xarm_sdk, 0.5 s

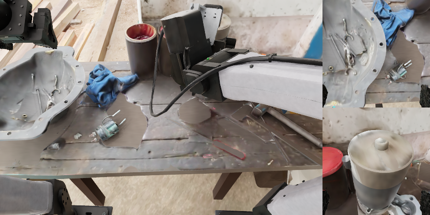R 380 -103 252, 91 -34 -26, -34 -94 6, 93. L 269 274 318, 47 -1 -88, 2 -100 3, 94. Camera -90 -7 567, 62 3 -78, 4 -100 -1
right.set_servo_cartesian([380.1, -103.1, 251.5, 167.4, -74.8, -7.5])
right.set_gripper_position(842)
left.set_servo_cartesian([268.8, 273.5, 317.7, 178.3, -28.3, 1.9])
left.set_gripper_position(850)

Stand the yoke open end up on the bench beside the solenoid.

right.set_servo_cartesian([379.1, -105.3, 260.2, 172.6, -76.1, -12.6])
right.set_gripper_position(850)
left.set_servo_cartesian([268.7, 273.4, 317.8, 178.3, -28.3, 1.9])
